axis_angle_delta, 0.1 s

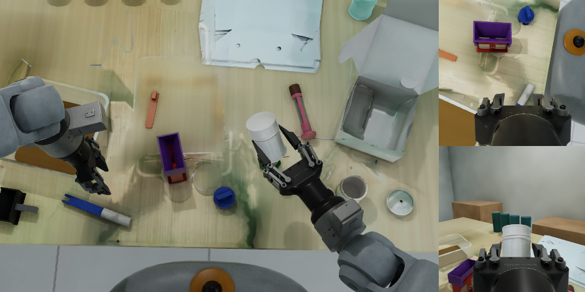R 458 -100 229, 81 57 -17, 58 -82 0, 57. L 388 217 134, -13 -23 -97, -96 -22 18, 52. Camera 91 -19 1251, 32 1 -95, 3 -100 0

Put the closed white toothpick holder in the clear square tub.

right position: 0.0 0.0 0.0; gripper: 1.6
left position: 1.1 -3.2 1.5; rotation: -0.73 0.15 0.66 6.1; gripper: 6.0
